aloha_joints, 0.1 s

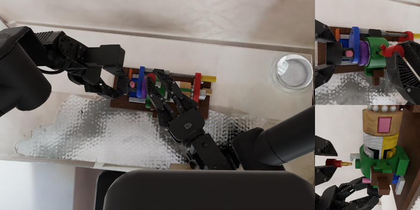R joints -73 -22 146 -109 138 44 82, 337 65 157, 80 59 -11, -60 80 1, 20. L joints 157 122 134 -120 -1 39 -62, 346 155 68, -2 -47 -88, -100 4 0, 44. Camera 135 36 855, 21 2 -98, 9 -100 0
[2.744, 2.135, 2.347, -2.101, -0.015, 0.674, -1.084, 0.40, -1.272, -0.378, 2.548, -1.903, 2.402, 0.765, 1.425, 0.18]

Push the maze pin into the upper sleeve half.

[2.744, 2.135, 2.347, -2.101, -0.015, 0.674, -1.084, 0.00, -1.269, -0.378, 2.546, -1.901, 2.402, 0.759, 1.426, 0.00]
